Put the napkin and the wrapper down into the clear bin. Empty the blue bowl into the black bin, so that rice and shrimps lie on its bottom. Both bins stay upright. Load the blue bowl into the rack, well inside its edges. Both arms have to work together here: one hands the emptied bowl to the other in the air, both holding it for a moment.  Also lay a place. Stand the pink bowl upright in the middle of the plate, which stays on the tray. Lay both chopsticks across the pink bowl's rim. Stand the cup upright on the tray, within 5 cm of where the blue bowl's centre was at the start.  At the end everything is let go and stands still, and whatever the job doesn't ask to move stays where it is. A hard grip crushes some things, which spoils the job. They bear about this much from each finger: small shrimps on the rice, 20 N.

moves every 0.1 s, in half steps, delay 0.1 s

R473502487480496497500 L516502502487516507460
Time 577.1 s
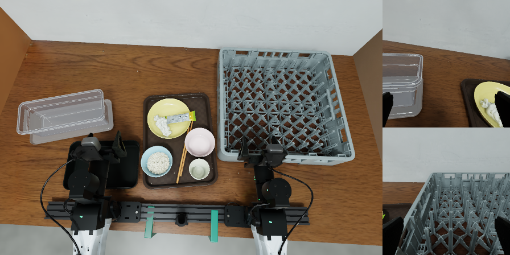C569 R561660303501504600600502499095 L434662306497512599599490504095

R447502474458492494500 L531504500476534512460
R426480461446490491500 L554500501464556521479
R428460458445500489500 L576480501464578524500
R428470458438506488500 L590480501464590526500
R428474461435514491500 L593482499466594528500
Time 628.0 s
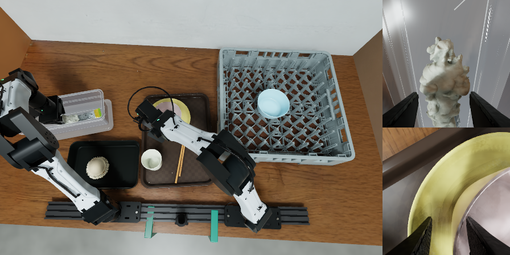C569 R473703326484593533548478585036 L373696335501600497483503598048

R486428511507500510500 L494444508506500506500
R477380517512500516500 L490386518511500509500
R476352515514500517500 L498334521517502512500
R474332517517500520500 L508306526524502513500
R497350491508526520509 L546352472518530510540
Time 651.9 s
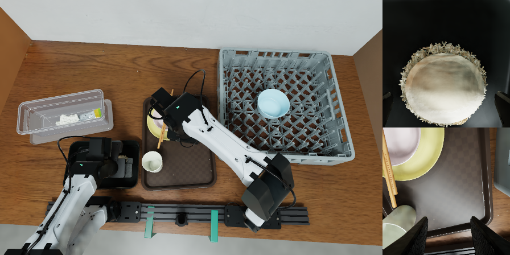C569 R501670305506599510598496482045 L435700286498597524600503497094

L498446516486442480500
L497466511481422474500
L498470513481410469500
L501470513481404466500
L503470514481400466500
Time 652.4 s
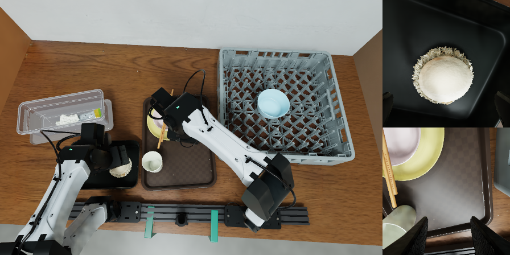C569 R501670305506599510598496482045 L434692288501599511593495535094

L504472513481400466500
L503476514479400467500
L504480516478400466500
L507498507475400466500
L510512496472400466500
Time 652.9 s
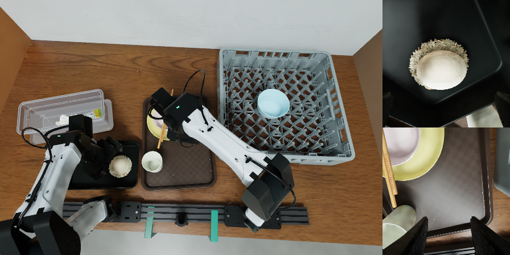C569 R501670305506599510598496482045 L433690289516599499553493584094

L510514496476414470500
L513516496479430473500
L513510496486454480500
L511504497492474486500
L508500500497486491500
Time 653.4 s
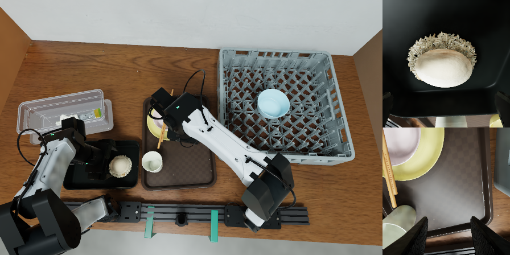C569 R501670305506599510598496482045 L433693288530595496511501599094

L507500499499490493500
L504500499499494493500
L504500499499494493500
L504500499500496494500
L504500499
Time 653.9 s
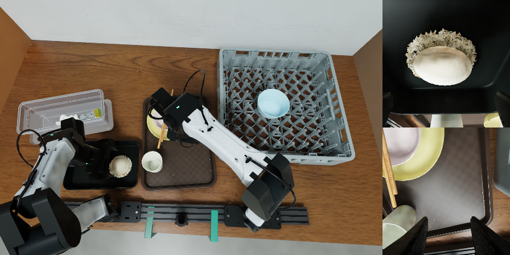C569 R501670305506599510598496482045 L433693288533594497506501600094

hold
hold
hold
hold
L499508504501518501500
L498516510503538503500
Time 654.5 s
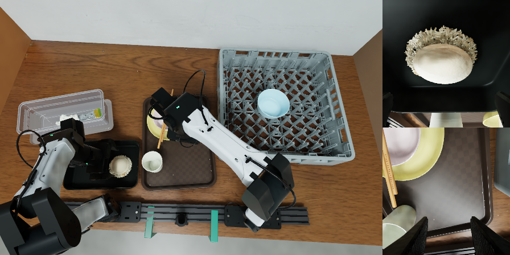C569 R501670305506599510598496482045 L433693288534594497506502600094

L500526508503550503500
L498530507504558504500
L497530503504548504500
L496532499504536504500
L496532496503522506500
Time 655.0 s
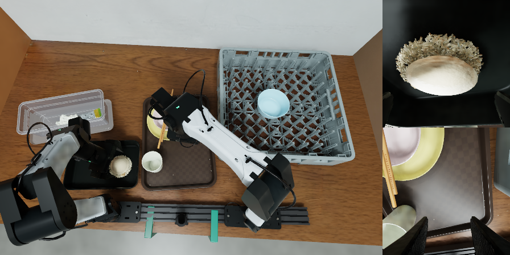C569 R501670305506599510598496482045 L434699289535593489529500596094

L497532491500516506500
L497530494499512504500
L497530494499512504500
L497520494497510506500
L497510494497510506500
